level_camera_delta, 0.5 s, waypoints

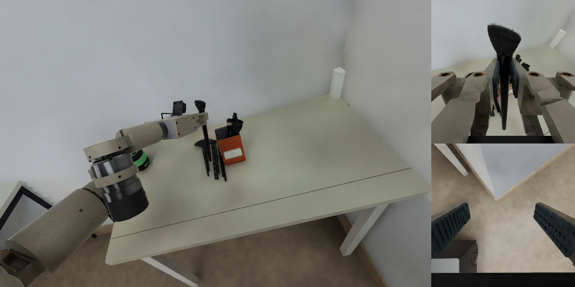R 472 827 -90, 22 91 35, 87 -2 -50, 76. L -131 350 456, 28 54 79, 96 -10 -27, 13. Base. Head 32 50. Camera 624, -18 70 69, 97 25 0

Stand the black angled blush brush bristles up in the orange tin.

R500500500500500500500 L528474555554530480487 B500500502 E499500
